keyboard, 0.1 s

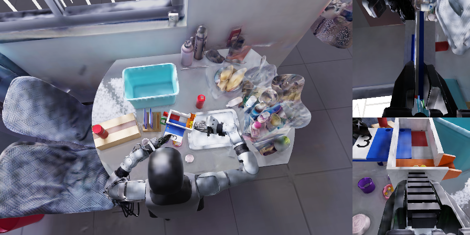R 99 895 317, -91 34 25, 27 1 96, 22. L -38 888 261, 82 9 56, -13 99 3, 8. Camera 1068, -1 93 37, 100 1 0

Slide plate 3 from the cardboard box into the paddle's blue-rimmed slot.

R> x22 L> d1 w2 x3
